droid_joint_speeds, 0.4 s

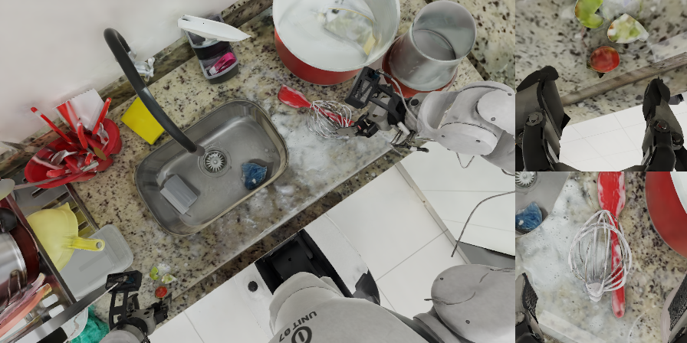R joints -53 24 51 -126 10 -7 31, 389 -349 337, 59 31 -75, 47 -88 0, 120. L joints 81 5 -74 -137 1 20 -67, 263 312 247, 11 -4 -99, -42 -91 -1, 71. Camera 355 -72 937, 5 -3 -100, -56 -83 0

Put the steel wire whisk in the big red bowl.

[0.01, 0.00, 0.00, 0.00, 0.00, 0.01, 0.00, 0.00, -0.05, -0.10, 0.02, 0.00, 0.08, 0.01, -0.10, 0.48]
